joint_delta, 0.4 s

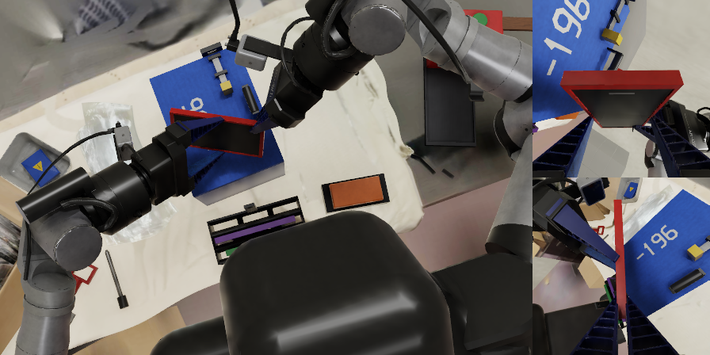R joints -63 -57 40 -100 -109 77 -93, 344 -41 269, -12 68 -72, 76 -40 -51, 11. L joints -10 36 -8 -124 81 59 20, 350 21 247, 36 -85 -39, 47 -20 86, 74. Camera 125 9 1110, 16 -5 -99, -30 -95 0

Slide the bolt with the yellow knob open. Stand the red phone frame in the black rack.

R504499499499500499498489 L500500499500500500500521
